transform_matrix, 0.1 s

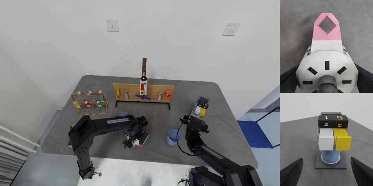R 331 -341 146, 86 -44 -26, -46 -89 0, 69. L 201 60 38, 0 0 -100, -88 48 0, 74. Camera -101 2 845, 67 4 -75, 7 -100 1
right matrix: 0.232 -0.457 0.858 0.331 -0.120 -0.889 -0.441 -0.341 0.965 -0.001 -0.262 0.146; gripper: 0.069
left matrix: -0.479 -0.878 0.000 0.201 -0.878 0.479 -0.003 0.060 0.002 -0.001 -1.000 0.038; gripper: 0.074

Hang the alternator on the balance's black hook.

left matrix: -0.479 -0.878 -0.001 0.201 -0.878 0.479 -0.001 0.060 0.001 0.000 -1.000 0.038; gripper: 0.062
